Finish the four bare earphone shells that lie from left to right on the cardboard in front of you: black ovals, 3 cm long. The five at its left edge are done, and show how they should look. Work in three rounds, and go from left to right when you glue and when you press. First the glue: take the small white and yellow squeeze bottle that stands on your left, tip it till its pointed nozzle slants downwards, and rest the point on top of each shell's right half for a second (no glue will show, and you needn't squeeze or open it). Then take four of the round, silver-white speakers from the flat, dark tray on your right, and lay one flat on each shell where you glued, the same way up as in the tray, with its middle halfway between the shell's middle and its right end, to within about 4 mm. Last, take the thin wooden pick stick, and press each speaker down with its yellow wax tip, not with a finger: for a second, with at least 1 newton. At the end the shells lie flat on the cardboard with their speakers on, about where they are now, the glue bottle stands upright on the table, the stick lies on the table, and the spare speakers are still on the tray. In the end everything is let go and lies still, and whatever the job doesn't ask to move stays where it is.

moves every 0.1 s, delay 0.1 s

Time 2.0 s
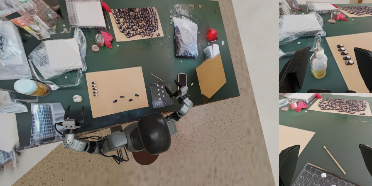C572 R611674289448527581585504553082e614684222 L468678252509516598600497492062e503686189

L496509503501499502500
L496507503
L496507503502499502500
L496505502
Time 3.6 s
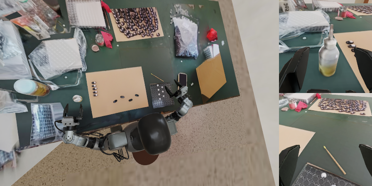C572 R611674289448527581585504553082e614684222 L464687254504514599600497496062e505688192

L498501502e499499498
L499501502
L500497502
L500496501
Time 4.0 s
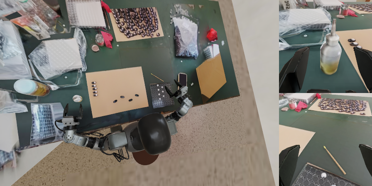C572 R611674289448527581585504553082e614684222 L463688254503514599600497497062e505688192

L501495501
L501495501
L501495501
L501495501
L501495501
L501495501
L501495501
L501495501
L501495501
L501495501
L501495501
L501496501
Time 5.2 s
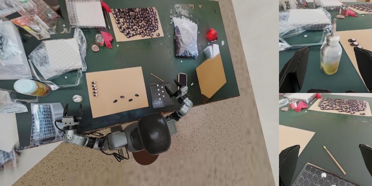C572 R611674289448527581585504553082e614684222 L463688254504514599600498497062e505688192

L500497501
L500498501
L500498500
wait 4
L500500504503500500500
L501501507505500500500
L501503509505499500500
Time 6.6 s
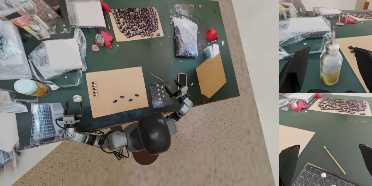C572 R611674289448527581585504553082e614684222 L464687258504504600600499496062e505690196

L502506505501500499500
L501506505
L501505505
L501505505
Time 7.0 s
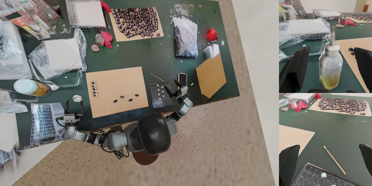C572 R611674289448527581585504553082e614684222 L464688260504502600600499496062e506690197

L501505505
L501505506
L501505506
L501505506
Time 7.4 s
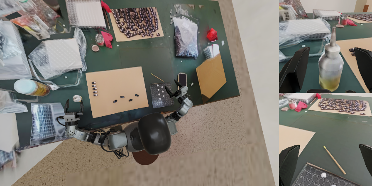C572 R611674289448527581585504553082e614684222 L464688261504502600600499496062e506691198

L501504506500500500500
L501504506
L501504506
L502505505
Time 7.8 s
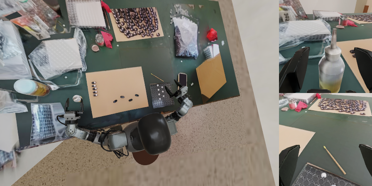C572 R611674289448527581585504553082e614684222 L464688263504502600600500496062e506691199

L502505504
L502504503
L501504502
L501504502
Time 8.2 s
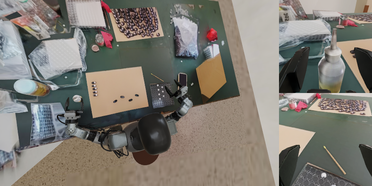C572 R611674289448527581585504553082e614684222 L464688263504502600600500496062e506691199

L501504502
L502504502
L502503501
L502503501
L502503501
L501503501
L501504501
L501503501
L501503501
L501503502
L501502502
L501502501
L501502501
L501502501
L501502501
L501502501
L501502501
L501502501
L501502501
hold
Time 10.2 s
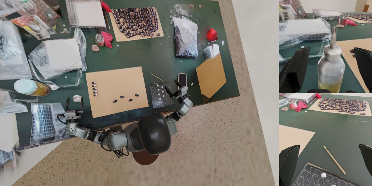C572 R611674289448527581585504553082e614684222 L464689263504502600600499496062e506691200

hold
hold
hold
L500500500500500499460
L500500500500500499460
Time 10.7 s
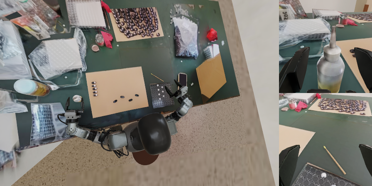C572 R611674289448527581585504553082e614684222 L464689264504502600600499496049e506691200

L500500500500500500460
L500500500500500500470
L500500500500500500472
L500499500500500500472
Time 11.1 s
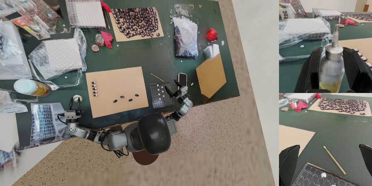C572 R611674289448527581585504553082e614684222 L464689264504503600600498496028e506691200

L500499500500500500472
hold
hold
hold
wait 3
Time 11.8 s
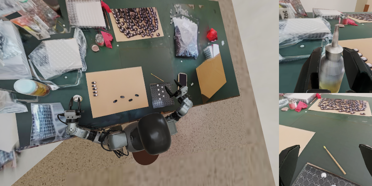C572 R611674289448527581585504553082e614684222 L464689264504503600600498496028e505691199

L502485501499500505490
L504471502497501510490
L508472506496502514490
L510482508496502514490
L512492509495501514490
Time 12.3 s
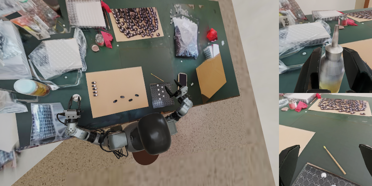C572 R611674289448527581585504553082e614684222 L467682265505507600599510494028e504690198

L508495506497501510490
L509497507496501511490
L510499508496501512490
L513498510495502515490
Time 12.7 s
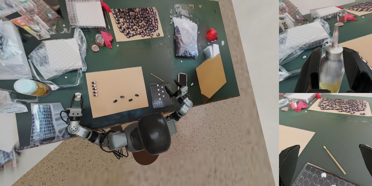C572 R611674289448527581585504553082e614684222 L470681268505513599597523492028e504690197

L509498507497501511490
L509499507497501511490
L510498508497501512490
L513499510496502515490
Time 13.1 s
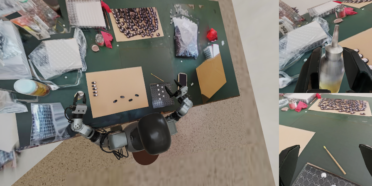C572 R611674289448527581585504553082e614684222 L474681270504518598593535489028e505690197

L509499507497501511490
L509499507497501511490
L510498508496501512490
L513499509495502515490
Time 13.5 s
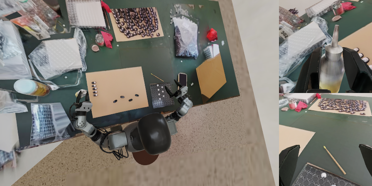C572 R611674289448527581585504553082e614684222 L477681273504523597587547486028e504690197

L514500509495503516490
L514500509496503517490
L512500508497503516490
L513500507497504517490
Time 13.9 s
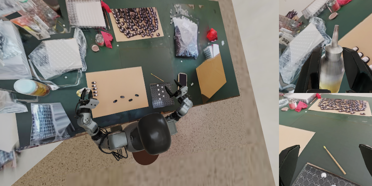C572 R611674289448527581585504553082e614684222 L483681276502529596575562479028e503689196

L514501506498506518490
L512500505499505515490
L512501504499507515490
L514501504499508518490
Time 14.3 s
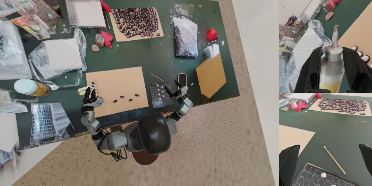C572 R611674289448527581585504553082e614684222 L487682277504532595561574472028e501688195

L510501503500507514490
L511501502500507515490
L512502501500509517490
L514504501500511520490
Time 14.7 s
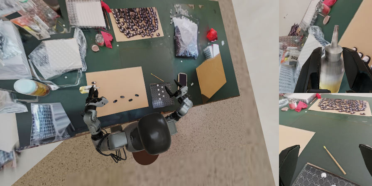C572 R611674289448527581585504553082e614684222 L491683278507533594546582467028e500686194

L515504501501513520490
L514505500501513520490
L514506499500513520490
L514506498501513520490
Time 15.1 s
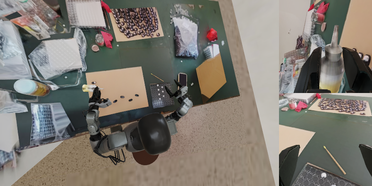C572 R611674289448527581585504553082e614684222 L497684278514535592517591463028e496683191

L513506498501514519490
L513506498501514519490
L513506498501514519490
L512507496501514518490
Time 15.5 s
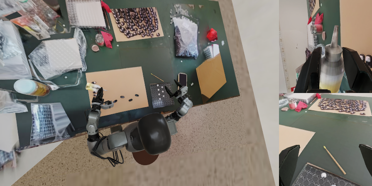C572 R611674289448527581585504553082e614684222 L501686277521538590492593463028e493681191

L511508496501515518490
L511507496501515518490
L511507496501515518490
L511507495501515517490
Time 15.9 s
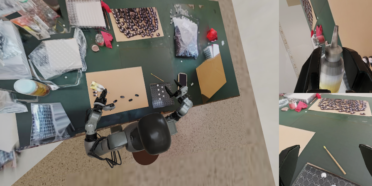C572 R611674289448527581585504553082e614684222 L506688275529542586466589468028e490678191

L511508495501515517490
L510507495501515517490
L510507495501515517490
L510507495501515517490
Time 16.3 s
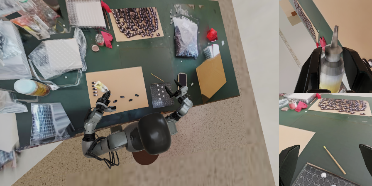C572 R611674289448527581585504553082e614684222 L511691273536549579441578479028e486675193

L510507495501516517490
L510507494501516517490
L510507494501516516490
L506504496501510511490
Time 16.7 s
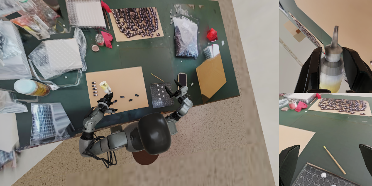C572 R611674289448527581585504553082e614684222 L515693271541555573425566493028e484672195

L505504497501509510490
L506504497501510510490
L506504497501511511490
L505504496501510510490
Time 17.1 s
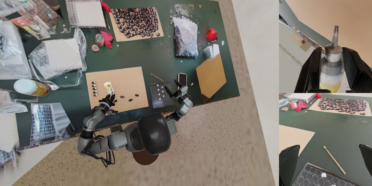C572 R611674289448527581585504553082e614684222 L517694270543559568418557502028e482671197

L504503496501509509490
L504503497501508509490
L503503498501507508490
L502503499500506508490
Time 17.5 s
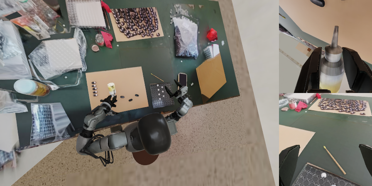C572 R611674289448527581585504553082e614684222 L520696268544563564414549511028e481670199

L501503499500506507490
L501502499500505507490
L501502499500505506490
L501502499501505506490
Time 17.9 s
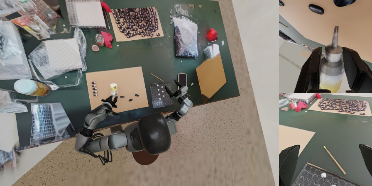C572 R611674289448527581585504553082e614684222 L521696267544566561411543518028e480669201

L500502500501504506490
L500502500501504506490
L500501500501504506490
L500502499500504506490
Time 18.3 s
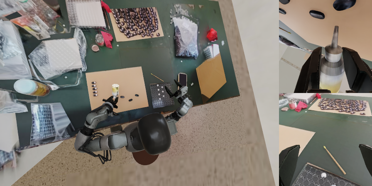C572 R611674289448527581585504553082e614684222 L522697266544568558410537524028e479668203

L500502500501504506490
L500502500501505506490
L500502500501505506490
L500501500500504505490
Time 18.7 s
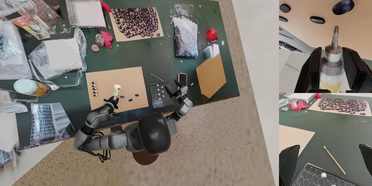C572 R611674289448527581585504553082e614684222 L524698266543571556410531531028e479668205

L499501501500501503490
L497500502
L497499502
L497499502
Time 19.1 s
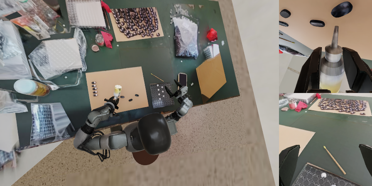C572 R611674289448527581585504553082e614684222 L524699265542572555410529531028e478668206

L497499502
L497498503
L497498504
L497498504
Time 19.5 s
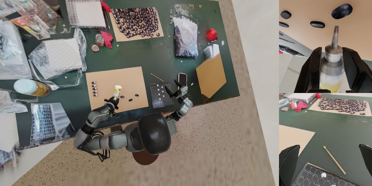C572 R611674289448527581585504553082e614684222 L524699265542572555410529531028e478668206

L497498504
L497498504
L497498504
L497498504
L497499503
L498499502
L499499501
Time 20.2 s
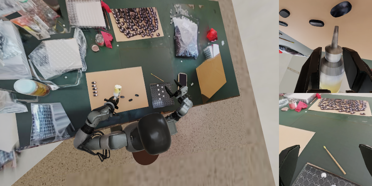C572 R611674289448527581585504553082e614684222 L523698266542572555409529531028e479668206

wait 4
L501502501
L502504501
L503506501
L503507501
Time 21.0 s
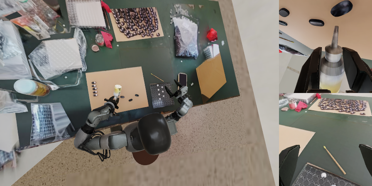C572 R611674289448527581585504553082e614684222 L524699266542572556409529531028e479669206

L503507501
L503506501
L502505501
L502505501
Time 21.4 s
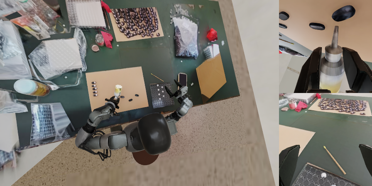C572 R611674289448527581585504553082e614684222 L525701266542572556409529531028e480670206

L502505501
L503504501
L503504501
L503504501
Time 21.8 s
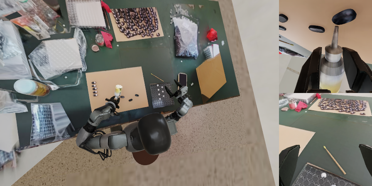C572 R611674289448527581585504553082e614684222 L526702266542572556409529531028e480672206

L502505501
L502504501
L501504501
L502504500
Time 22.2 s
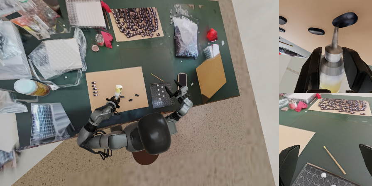C572 R611674289448527581585504553082e614684222 L526704267541572556409529531028e481673207

L501504500
L502503500
L501503499
L501503498
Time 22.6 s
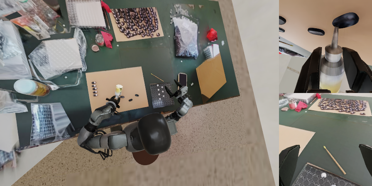C572 R611674289448527581585504553082e614684222 L526704267542571556409529531028e481673207

L500503498
L500502498
L500503498
L500503498
L500502498
L500502498
L500502498
L500503498
L500503498
L500502498
L500502498
L500502498
L500502498
L500502498
L500502498
L500502498
L500502498
L500502498
L500502499
L500502499
L500502499
L500502499
L500502499
L500502498
L500502498
